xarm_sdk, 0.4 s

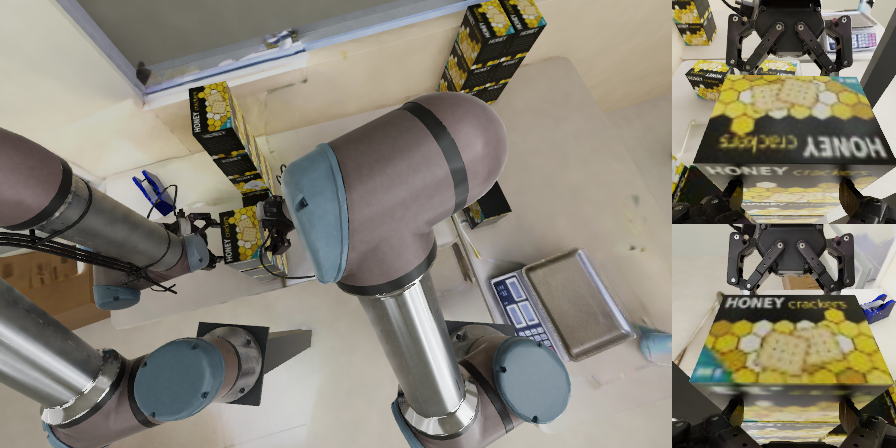R 318 233 323, -13 62 -77, 98 21 0, 88. L 296 337 325, 13 -62 -77, -98 -20 0, 88. Camera 83 1 1175, 29 4 -96, -1 -100 -4
right.set_servo_cartesian([317.8, 232.7, 323.5, -179.9, -39.4, 101.8])
right.set_gripper_position(850)
left.set_servo_cartesian([295.7, 337.0, 324.8, -179.8, -39.5, -78.8])
left.set_gripper_position(850)

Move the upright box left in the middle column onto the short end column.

right.set_servo_cartesian([315.3, 238.6, 321.7, -180.2, -39.9, 102.4])
left.set_servo_cartesian([295.6, 332.1, 321.0, -180.0, -40.0, -78.8])
